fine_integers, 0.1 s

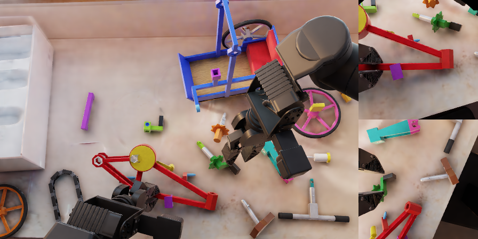R 356 -70 81, -22 20 -96, -30 92 26, 32. L 282 115 29, 32 -24 -92, -91 21 -37, 12. Camera 159 0 909, 32 6 -94, 2 -100 -6
35591,-6999,8133,4918,-28947,-3500,3233,28233,11455,2880,-18173,23535,-6001,1222

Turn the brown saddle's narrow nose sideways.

32248,-9547,7885,406,-28037,-2934,3329,28218,11460,2883,-18178,23536,-5972,0
